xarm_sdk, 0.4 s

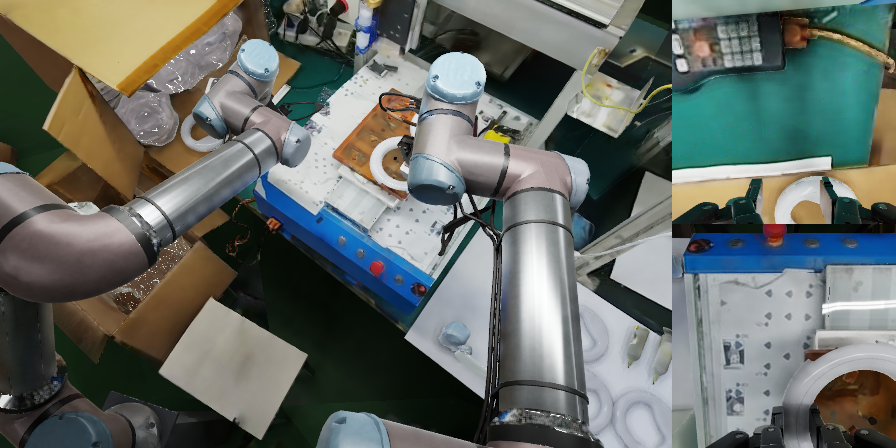R 652 -154 270, 13 -4 -99, 34 94 0, 23. L 760 306 134, 16 34 -93, -90 43 1, 49. Camera 186 -100 994, 39 11 -91, 28 -96 0
right.set_servo_cartesian([651.8, -154.3, 269.7, 179.9, 7.8, 160.3])
right.set_gripper_position(222)
left.set_servo_cartesian([759.9, 305.6, 134.4, 179.7, 22.0, -115.3])
left.set_gripper_position(476)

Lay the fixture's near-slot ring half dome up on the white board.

right.set_servo_cartesian([613.6, -257.2, 251.4, 179.9, 7.7, 160.3])
right.set_gripper_position(0)
left.set_gripper_position(474)
